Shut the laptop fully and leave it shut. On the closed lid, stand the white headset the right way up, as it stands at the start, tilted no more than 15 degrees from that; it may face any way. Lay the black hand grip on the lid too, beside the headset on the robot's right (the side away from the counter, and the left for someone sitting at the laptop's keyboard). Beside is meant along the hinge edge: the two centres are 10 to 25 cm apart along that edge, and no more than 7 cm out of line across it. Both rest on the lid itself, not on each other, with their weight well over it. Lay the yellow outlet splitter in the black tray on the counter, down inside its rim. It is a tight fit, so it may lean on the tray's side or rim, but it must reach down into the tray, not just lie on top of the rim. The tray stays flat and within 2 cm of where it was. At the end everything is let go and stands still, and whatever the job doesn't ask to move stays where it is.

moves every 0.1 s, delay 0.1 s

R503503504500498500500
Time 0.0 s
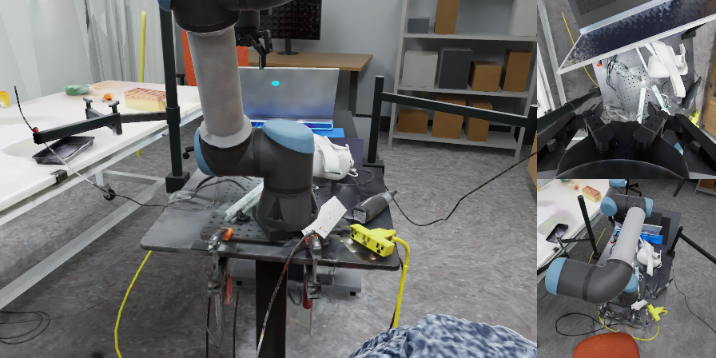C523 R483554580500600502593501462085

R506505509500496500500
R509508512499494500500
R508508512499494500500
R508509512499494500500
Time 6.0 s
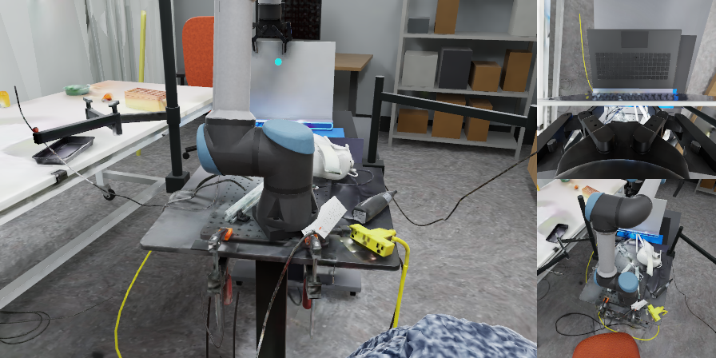C523 R499555655500600500600500493085

R500513513
R500513513500500500500
R500513514
R500513514
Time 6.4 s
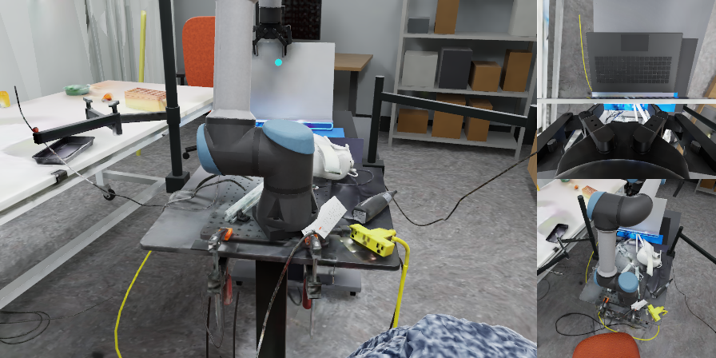C523 R500558659500600500600500493085

R500513514
R500513513
R500514513500499500500
R500516512
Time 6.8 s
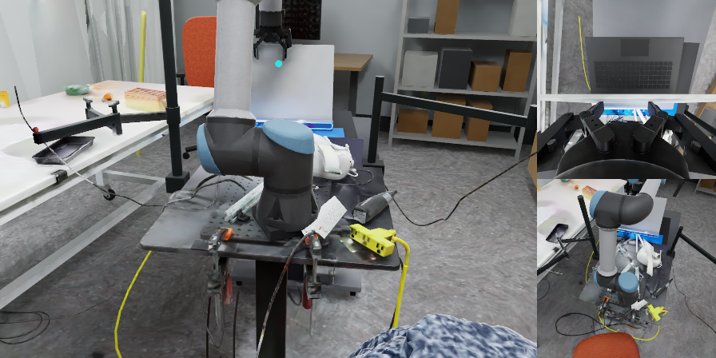C523 R500562664500600501600500493085

R500516511501498500500
R500516510
R500517510500497500500
R499518510
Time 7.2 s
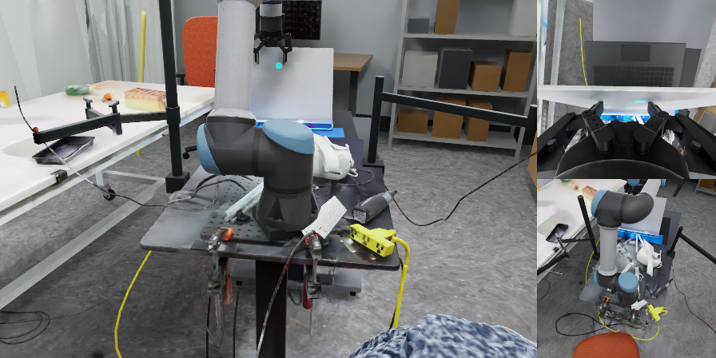C523 R500566668500600502600500495085

R499517510500497500500
R499516510
R499512507
R499514506499497500500
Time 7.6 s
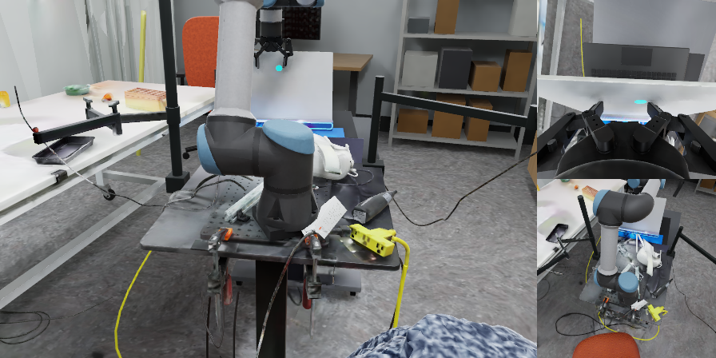C523 R501570672500600503600500497085

R499515506499496500500
R499518508500495500500
R499518508500495501500
R499518508500495501500
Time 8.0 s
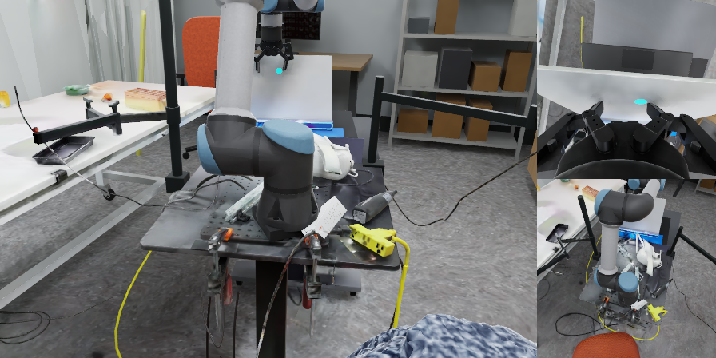C523 R501574675500600504600500502085

R499519508499495501500
R499519508500495500500
R499519508500495500500
R499513505500497500500
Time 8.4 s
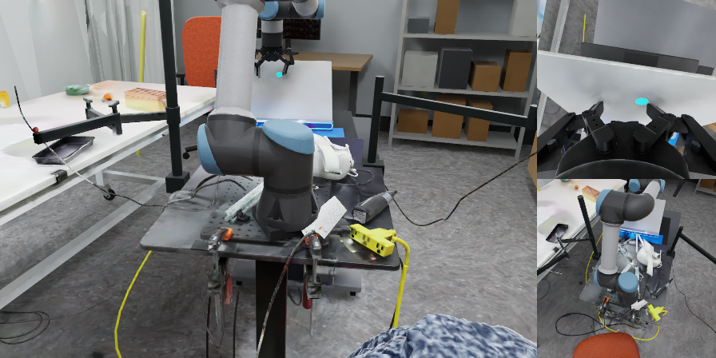C523 R501580678500600505600500508085

R499514504499497500500
R499515504500496500500
R499520506500494501500
R499520506500494501500
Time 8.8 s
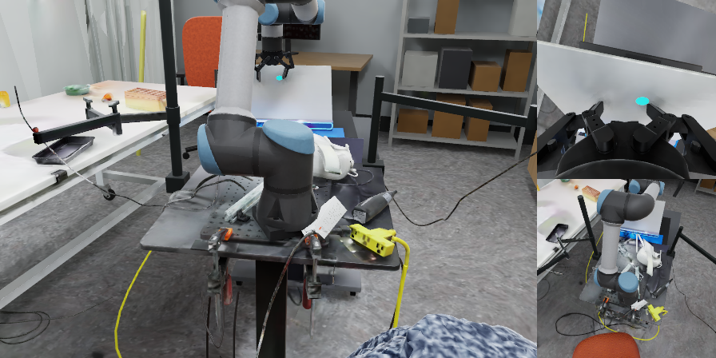C523 R501583680500600505599499513085

R499520505499495501500
R499520505499495500500
R499520505500495500500
R499520505500495500500
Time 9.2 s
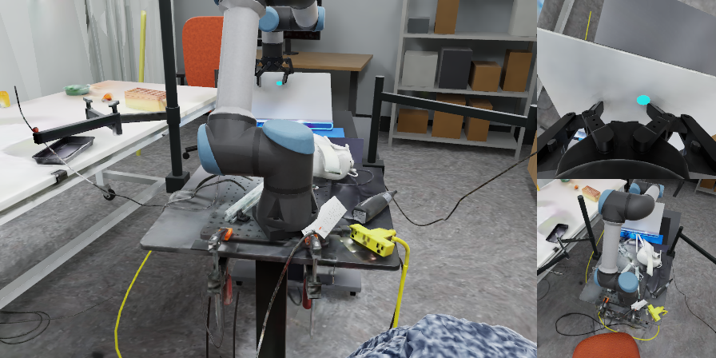C523 R501589683499600506598500519085

R499514503500497500500
R499515502499496500500
R499516503499496501500
R499521504499495501500
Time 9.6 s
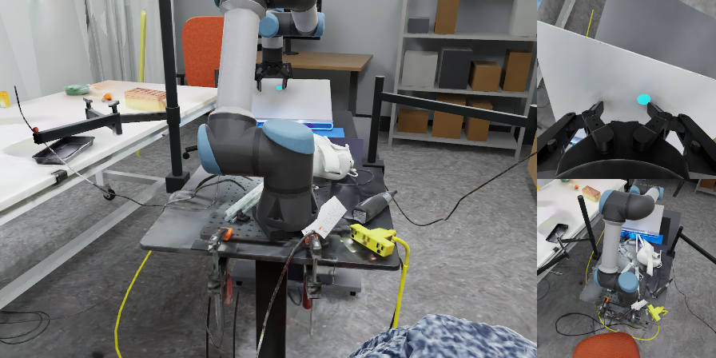C523 R501593684499600506597500524085

R500520504500495501500
R500520504500495500500
R500520504500495500500
R500521504499495500500
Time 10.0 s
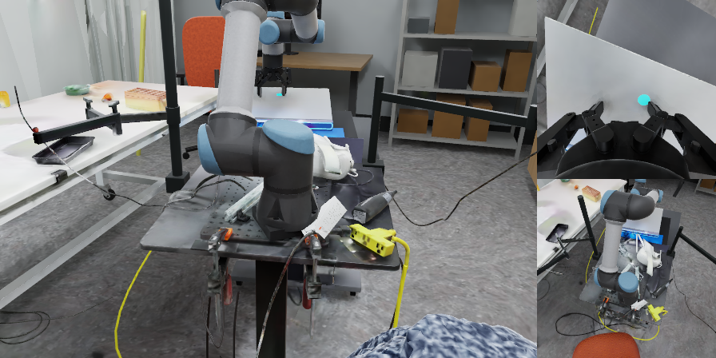C523 R501599686498600507596500529085

R500520504500495500500
R500515502500496500500
R500513500
R500513498
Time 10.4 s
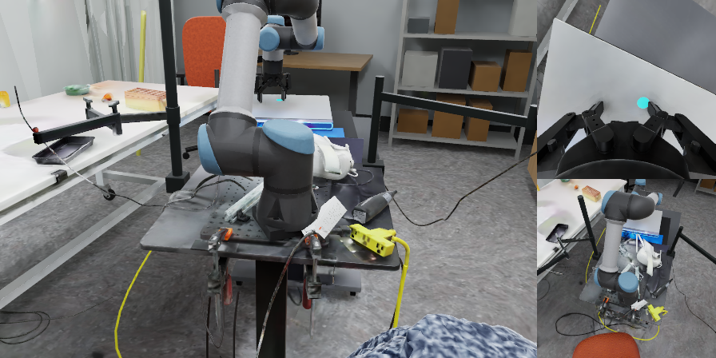C523 R501603688498600507594499534085

R500514498
R500512498
R499509498
R499507498
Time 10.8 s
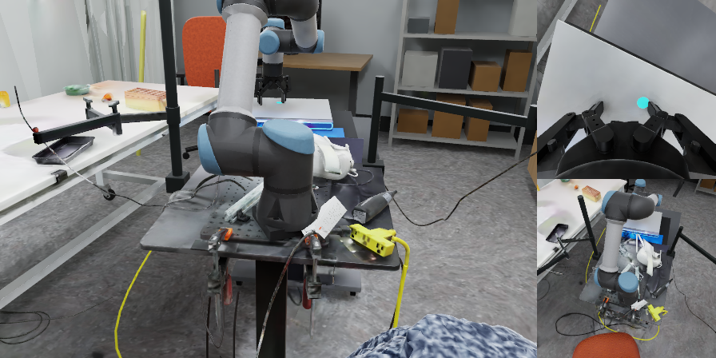C523 R501606688498600507594499534085

R499500495498498500500
R499494493497497500500
R499489492497495500500
R499486493498495500500
